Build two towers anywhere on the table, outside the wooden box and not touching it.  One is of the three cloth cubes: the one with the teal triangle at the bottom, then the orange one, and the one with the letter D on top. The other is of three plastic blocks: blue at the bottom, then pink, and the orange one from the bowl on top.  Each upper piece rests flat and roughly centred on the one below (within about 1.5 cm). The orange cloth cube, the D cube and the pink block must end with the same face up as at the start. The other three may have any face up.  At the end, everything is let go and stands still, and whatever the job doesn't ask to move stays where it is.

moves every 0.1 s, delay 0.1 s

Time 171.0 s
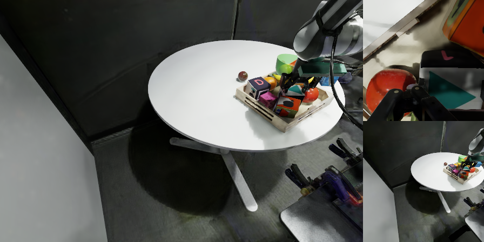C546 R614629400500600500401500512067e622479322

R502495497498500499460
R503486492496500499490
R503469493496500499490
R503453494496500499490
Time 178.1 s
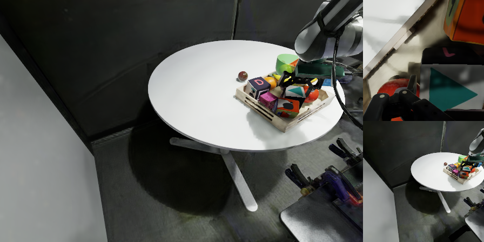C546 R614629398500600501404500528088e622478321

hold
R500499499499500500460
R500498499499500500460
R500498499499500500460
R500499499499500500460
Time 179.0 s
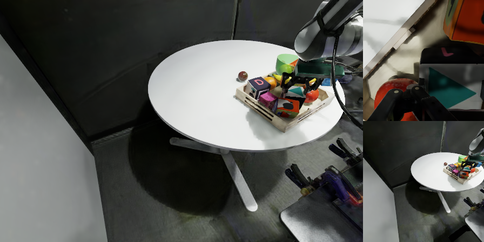C546 R614629398500600500404500528067e622478320

R503465492497500499490
R504450496
R498434497500496499490
R492423495501493499490
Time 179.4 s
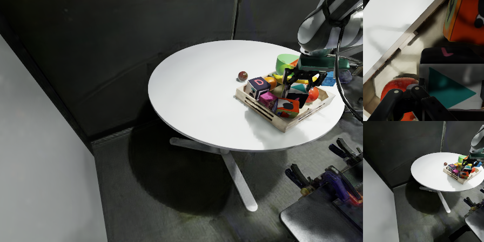C546 R614622397500600496404501527067e624474316

R471427488502487499490
R454435481503482499490
R437454474503476499490
R428470470504472499490
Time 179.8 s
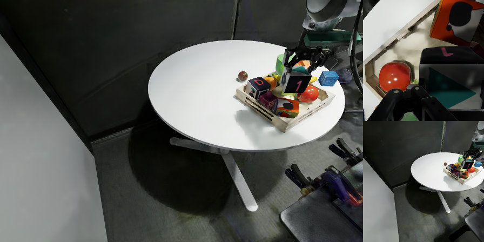C546 R605601396499600497401499513067e627467305

R426489467503469499490
R429501465502467499490
R435519467502467498490
R439532471502467498490
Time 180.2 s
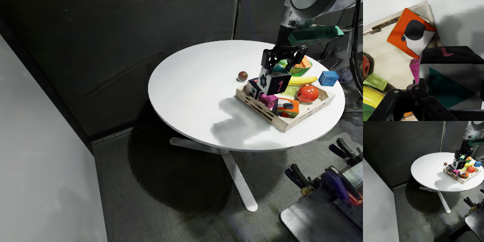C546 R580597386499600498402498481067e624465300

R450551480503470498490
R458565487503472499490
R473566497503477499490
R483562504503482499490
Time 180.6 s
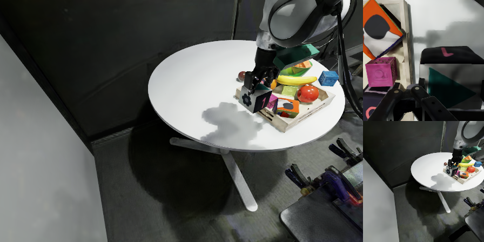C546 R564609377500600497412498453067e617469303

R491550509503488499490
R494539510503492500490
R494528510503495500490
R495521509503497501490
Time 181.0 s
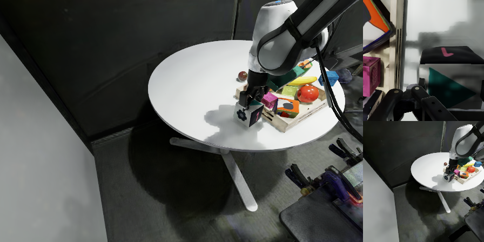C546 R562624377501600497418499443067e610476311

R495513508503498501490
R496507507503498501490
R496504506503498501490
R496502506503499501490
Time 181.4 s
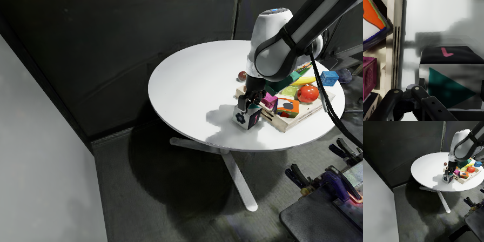C546 R562628377501600497419499442067e608478314

R497502505503499500490
R497502505503499500490
R498502504
R498502503
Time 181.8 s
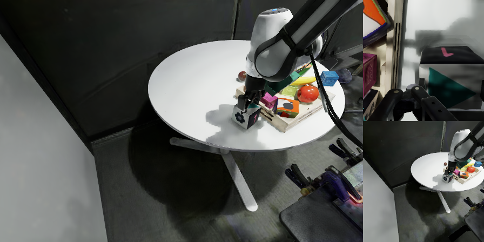C546 R561628378500600498419499441067e608479314

R499501501
hold
hold
hold
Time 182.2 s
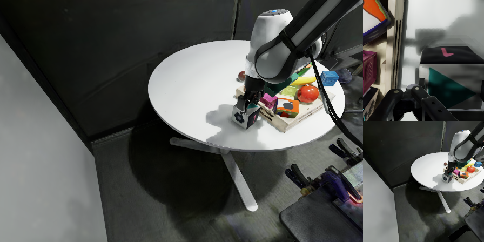C546 R561628379500600499420500440067e608479314

hold
hold
hold
R500503499
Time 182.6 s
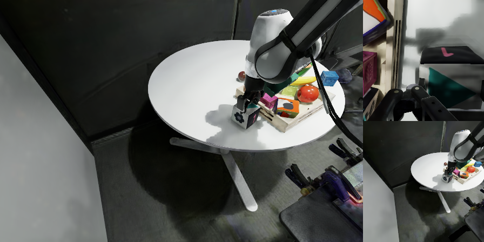C546 R561628379500600500419500441067e608479314

R500506499
R500506500500500500522
R500506500500500500522
R500503501500500500522
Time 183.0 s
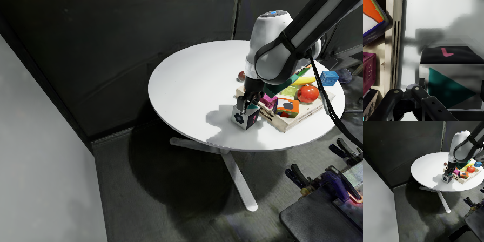C546 R561629378501600499419500441070e608479314

R500501501500500500514
R502491497499500499505
R505482493498500498500
R512468494498497499500
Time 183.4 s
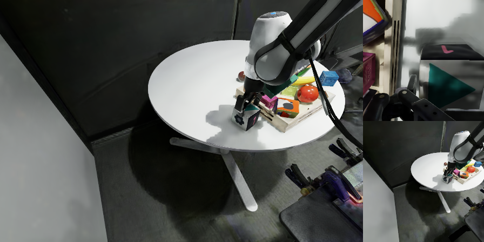C546 R561629379501600500419500441088e608479314

R519454496499493499500
R542451499500485500500
R565454498500477501500
R586467494499471500500
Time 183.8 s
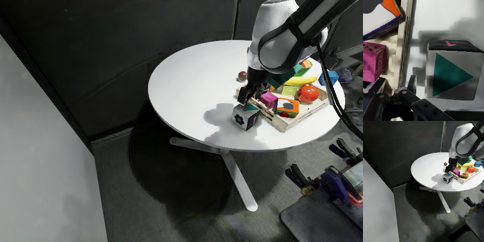C546 R564620381500600501423501436088e612475311

R596478490499468500500
R586491486499471500500
R572499485499474500500
R548508485500480501500
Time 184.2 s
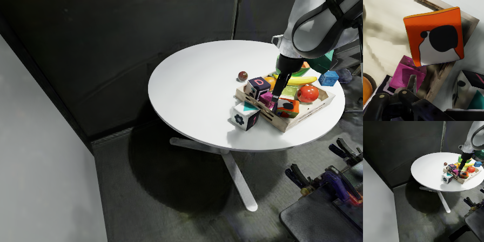C546 R590615382501600500443501418088e624468307

R531514487500485501500
R516515489500490501500
R508515491500493501500
R504511494500495501500
